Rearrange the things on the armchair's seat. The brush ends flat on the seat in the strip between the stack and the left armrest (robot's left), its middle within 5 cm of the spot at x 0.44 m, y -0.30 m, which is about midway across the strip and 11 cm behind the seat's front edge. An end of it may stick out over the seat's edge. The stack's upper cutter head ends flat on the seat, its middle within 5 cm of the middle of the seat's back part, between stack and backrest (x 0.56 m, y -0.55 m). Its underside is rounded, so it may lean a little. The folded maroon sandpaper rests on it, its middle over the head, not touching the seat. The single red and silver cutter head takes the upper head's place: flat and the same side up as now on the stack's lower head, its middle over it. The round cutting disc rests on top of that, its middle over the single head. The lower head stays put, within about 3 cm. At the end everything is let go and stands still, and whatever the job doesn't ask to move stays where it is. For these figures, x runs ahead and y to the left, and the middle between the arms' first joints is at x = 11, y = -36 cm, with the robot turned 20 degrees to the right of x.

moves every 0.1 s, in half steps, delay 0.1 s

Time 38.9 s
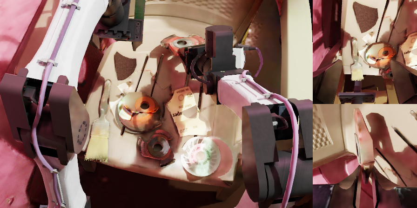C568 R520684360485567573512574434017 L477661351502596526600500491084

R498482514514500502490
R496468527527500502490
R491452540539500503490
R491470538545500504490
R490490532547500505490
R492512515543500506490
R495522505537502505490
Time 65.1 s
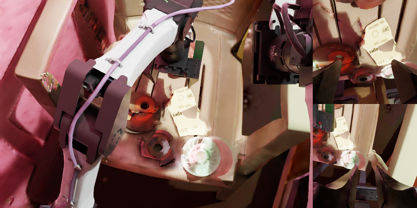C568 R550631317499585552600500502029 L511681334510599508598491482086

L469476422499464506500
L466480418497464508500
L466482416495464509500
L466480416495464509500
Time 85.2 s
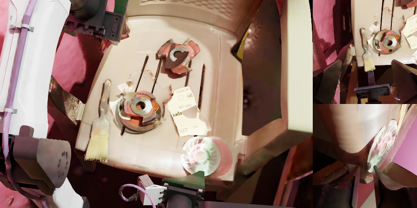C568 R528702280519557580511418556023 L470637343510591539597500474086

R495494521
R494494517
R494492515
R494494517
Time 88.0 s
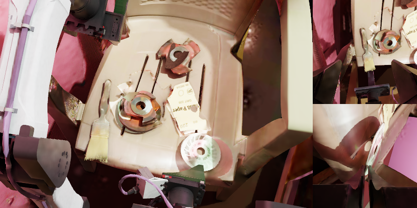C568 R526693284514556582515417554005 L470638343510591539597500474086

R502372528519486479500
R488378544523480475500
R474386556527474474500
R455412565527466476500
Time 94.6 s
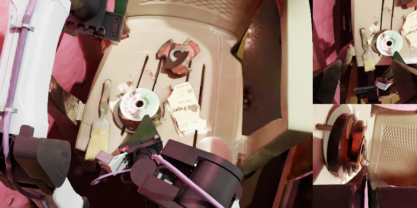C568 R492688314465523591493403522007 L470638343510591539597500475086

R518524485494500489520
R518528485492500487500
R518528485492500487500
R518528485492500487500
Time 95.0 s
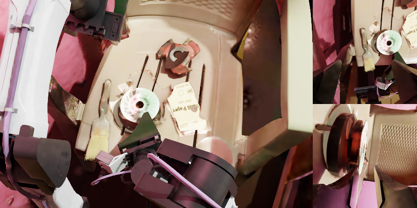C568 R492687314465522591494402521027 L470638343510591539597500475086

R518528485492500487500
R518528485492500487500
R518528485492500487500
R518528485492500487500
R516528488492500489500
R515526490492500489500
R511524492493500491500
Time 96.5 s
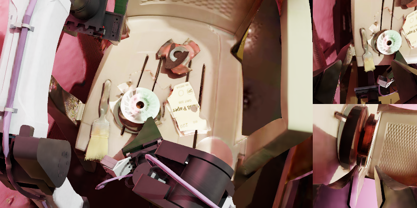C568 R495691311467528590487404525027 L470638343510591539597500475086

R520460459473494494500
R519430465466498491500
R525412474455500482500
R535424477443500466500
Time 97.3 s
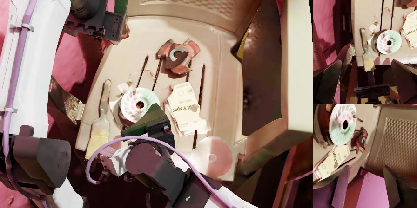C568 R500665308470549582486413547059 L470638343510591539597500475086

R627456444446514475500
R618474437448510477500
R608484438449508479500
R578478455462504487500
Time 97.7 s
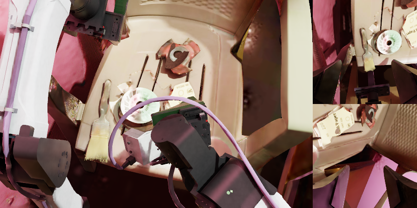C568 R522653303487571570486429569059 L470638343510591539597500475086

R540478468479498495500
R506498471487488496500
R501496480492490499500
R498488488498492500500
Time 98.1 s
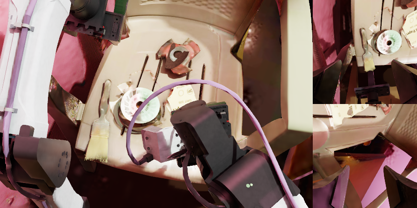C568 R528652301492577563487436576059 L470638343510591539597500475086

R497484492500492502500
R495482495502492502500
R495482497503492504500
R495482497503492504500
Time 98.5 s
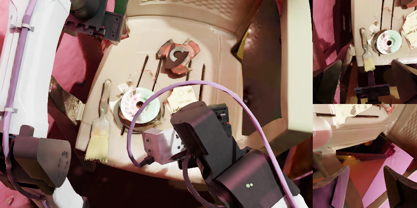C568 R528653300492578562486437577059 L470638343510591539597500475086

R495482497503494504500
R495480497503494504500
R495480497503494504500
R495480497503494504500
R496480499505494503500
R496480499505494503500
R496480499505494503500
R496480499505494503500
R496480499505494503500
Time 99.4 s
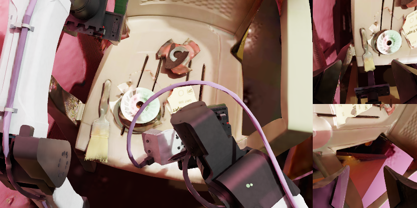C568 R528653300492578562485438577059 L470638343510591539597500475086

R496482499503494504500
R496484499
R498490498
R500496498
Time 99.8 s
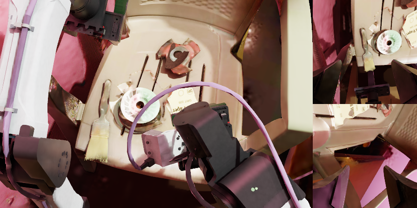C568 R528651299489577563484436576059 L470638343510591539597500475086

hold
R500496500
R500496500
R500496500
R500496500
R500496500
R500496500
R500494500
R500496500
R500496500
hold
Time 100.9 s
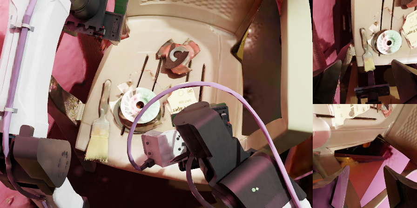C568 R527651299489577562484437576059 L470638343510591539597500475086

hold
hold
hold
hold
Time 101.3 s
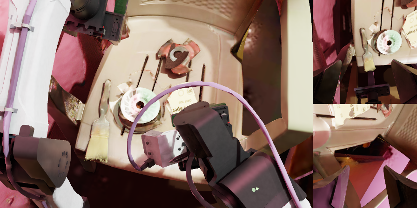C568 R527651299489577562484437576059 L470638343510591539597500475086

done
